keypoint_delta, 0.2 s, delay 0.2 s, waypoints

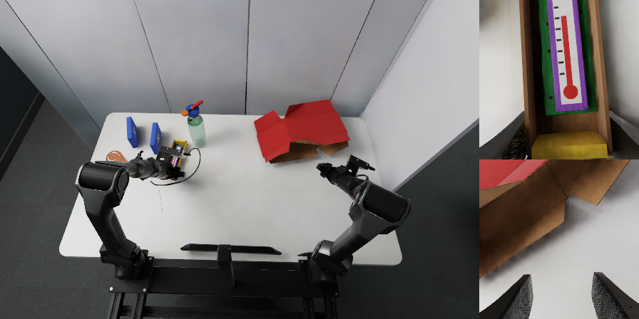R 338 895 497, -17 64 75, 86 46 -20, 45. L -282 964 519, 8 90 43, 99 0 -17, 53. Camera 978, 0 86 51, 100 0 0

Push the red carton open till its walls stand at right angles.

R551508532493472511469490510 L497500503493498506506498501
